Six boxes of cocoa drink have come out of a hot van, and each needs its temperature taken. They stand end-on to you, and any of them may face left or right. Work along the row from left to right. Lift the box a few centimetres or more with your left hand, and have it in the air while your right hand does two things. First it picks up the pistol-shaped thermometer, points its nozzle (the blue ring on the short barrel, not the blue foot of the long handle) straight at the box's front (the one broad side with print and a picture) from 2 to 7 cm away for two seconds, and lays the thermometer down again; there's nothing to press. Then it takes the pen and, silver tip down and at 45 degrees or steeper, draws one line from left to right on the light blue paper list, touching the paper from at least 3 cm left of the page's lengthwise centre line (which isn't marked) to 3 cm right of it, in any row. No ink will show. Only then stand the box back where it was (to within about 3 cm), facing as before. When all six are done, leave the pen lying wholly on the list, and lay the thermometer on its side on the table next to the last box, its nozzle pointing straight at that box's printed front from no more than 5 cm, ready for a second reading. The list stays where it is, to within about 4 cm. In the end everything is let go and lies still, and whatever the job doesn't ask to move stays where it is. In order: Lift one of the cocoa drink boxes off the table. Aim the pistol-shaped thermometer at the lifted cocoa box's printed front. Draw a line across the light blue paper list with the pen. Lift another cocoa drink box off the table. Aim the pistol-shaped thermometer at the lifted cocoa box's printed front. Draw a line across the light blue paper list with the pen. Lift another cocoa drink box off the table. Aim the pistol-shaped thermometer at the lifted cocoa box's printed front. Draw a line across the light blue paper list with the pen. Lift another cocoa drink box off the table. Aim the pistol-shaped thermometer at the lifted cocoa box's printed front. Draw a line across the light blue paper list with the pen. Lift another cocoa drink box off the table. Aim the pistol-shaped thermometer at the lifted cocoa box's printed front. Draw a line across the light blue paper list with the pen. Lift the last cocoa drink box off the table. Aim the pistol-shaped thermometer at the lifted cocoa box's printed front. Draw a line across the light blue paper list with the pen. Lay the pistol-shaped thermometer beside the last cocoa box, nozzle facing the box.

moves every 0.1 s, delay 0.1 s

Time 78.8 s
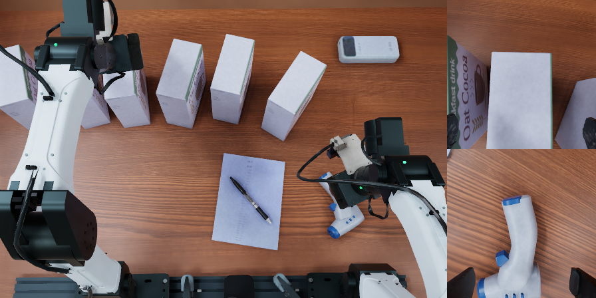C572 R567702297492598518592500540069 L440672361492584554599499516094

L500539499497500500500
L499556494495500500500
L499564488492500500500
L499555488494500500500
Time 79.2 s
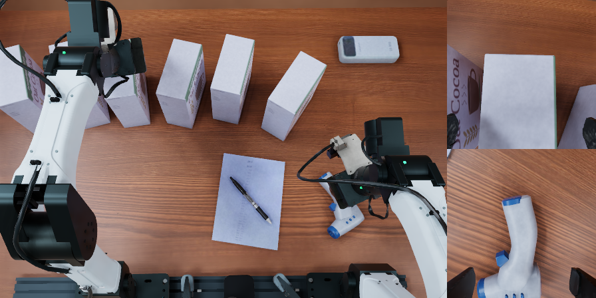C572 R567702297492598518592500540069 L441679362492582557599499516094

L499547488494500500500
L499541488495500500500
L499538489496500500500
L499531489495500500460
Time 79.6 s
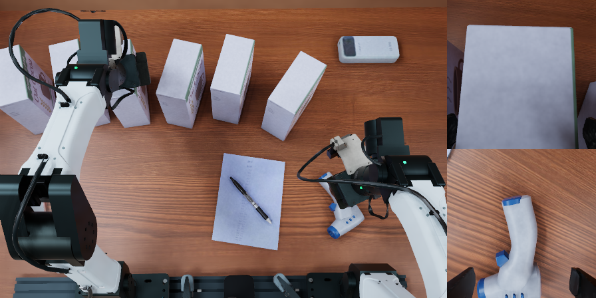C572 R567702297492598518592500540069 L441689362492582557599498516094

L499524489494500501460
L499519492495500501460
L499518492495500500460
L499518492495500500460
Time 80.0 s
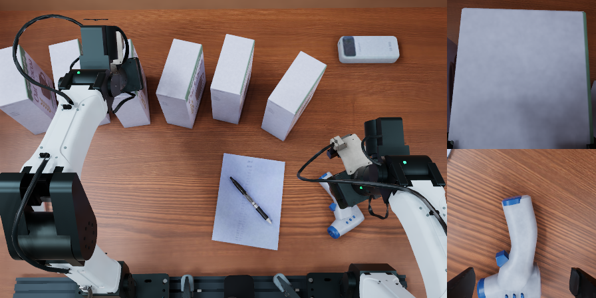C572 R567702297492598518592500540069 L440691361492582557599499516061

L499518492495500500460
R500513499 L499518492495500501460
R500527499 L499518492495500501490
R499538495498499501500 L500500490496500501490
